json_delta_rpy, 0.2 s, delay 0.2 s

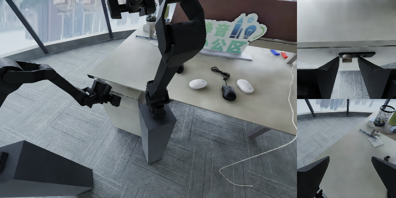R 350 -316 293, 77 -2 -64, -1 -100 2, 86. L 288 -123 -131, 53 -47 -71, -68 -73 -2, 38. Camera -266 -167 471, 58 -23 -78, -36 -93 0

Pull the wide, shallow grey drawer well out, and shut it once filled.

{"left": {"position": {"x": 0.9, "y": 1.3, "z": -0.5}, "rotation": {"roll": 0.4, "pitch": -0.2, "yaw": 0.1}, "grip": 0.00}}
